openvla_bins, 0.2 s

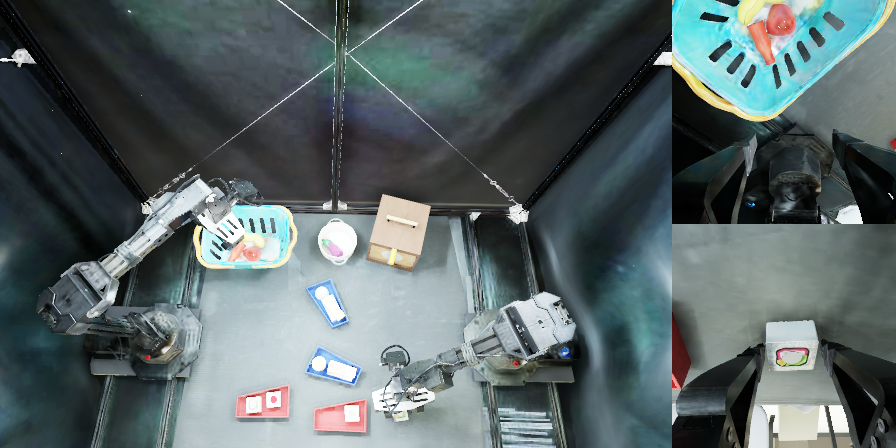R 169 493 1134, 2 64 77, 99 -13 7, 44. L -287 39 1084, -3 45 89, 74 61 -28, 62. Camera 1252, 2 -43 -90

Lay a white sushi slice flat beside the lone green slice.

128 128 128 128 128 128 128 128 128 128 128 128 128 255
